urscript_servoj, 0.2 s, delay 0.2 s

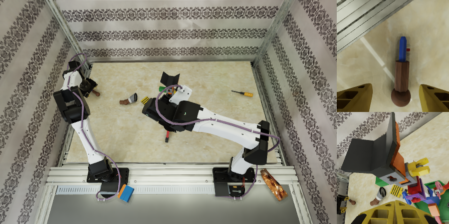R joints 71 93 98 -61 54 88, 246 0 330, 87 5 -49, -25 -80 -54, 0. L joints 23 134 110 -49 4 -36, 491 482 50, 30 5 -95, 80 -57 22, 49. Camera -173 -11 966, 49 2 -87, 0 -100 -2
servoj([1.2374, 1.6276, 1.7050, -1.0579, 0.9465, 1.5409]) # right
rq_move(255) # right
servoj([0.4089, 2.3323, 1.9175, -0.8556, 0.0629, -0.6249]) # left
rq_move(121) # left

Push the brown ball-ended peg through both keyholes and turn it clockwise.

servoj([0.4071, 2.3431, 1.9289, -0.8355, 0.0670, -0.6217]) # left
